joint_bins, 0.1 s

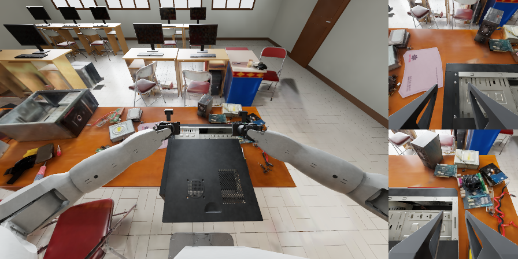R joints -42 -50 62 105 -96 -25 -55, 655 -194 214, 71 1 -71, 0 -100 -1, 44. L joints 40 49 -58 -105 94 27 -56, 658 196 223, 72 0 -69, 1 -100 1, 62. Torso joints -227. Base. Head 0 50. Camera 158 62 784, 65 0 -76, 1 -100 0

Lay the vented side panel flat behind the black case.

131 122 126 136 127 130 135 142 125 134 129 121 129 126 135 144 128 128 128 128 128 128
